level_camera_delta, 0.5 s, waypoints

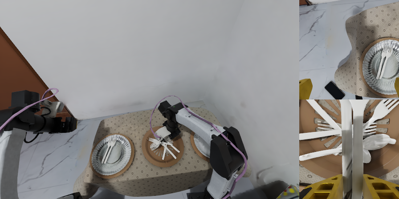R 106 689 361, -2 100 3, -54 -4 84, 20. L -403 492 305, -4 88 46, 100 1 8, 94. Camera 795, -1 73 69, 100 2 0

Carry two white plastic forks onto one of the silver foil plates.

R292521488514465525496 L500500500500500500501
